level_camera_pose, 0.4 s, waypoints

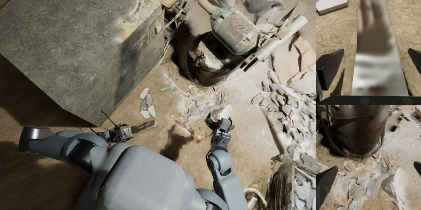R 328 1055 183, 23 57 79, 96 0 -28, 101. L -190 1396 122, 72 65 24, 31 1 -95, 86. Camera 1428, 0 98 22, 100 0 0
R582764296523557579596500472101 L453849281572565524531501405086

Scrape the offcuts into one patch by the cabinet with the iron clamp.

L454851281573564524531500405087
